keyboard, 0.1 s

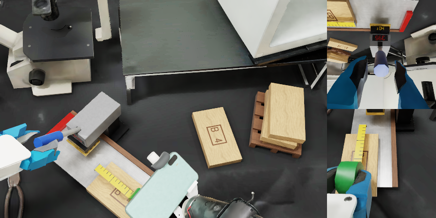R -4 821 246, -53 74 42, 62 0 79, 31. L -214 713 345, 43 67 61, -81 0 58, 40. Camera 918, 5 85 52, 100 -6 0

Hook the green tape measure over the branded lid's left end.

R> a1 f1 x6 L> z2
